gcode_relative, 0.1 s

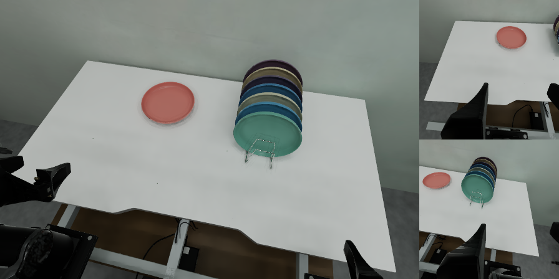R 84 -280 321, 81 6 -59, 14 -99 9, 100. L 132 300 285, 74 1 -67, 2 -100 0, 88. Camera 22 -36 661, 50 9 -86, 17 -99 0

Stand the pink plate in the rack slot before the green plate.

T2 G91 G1 X11.3 Y-0.4 Z-5.2 A-1.1 B1.1 C0.3 S83.2
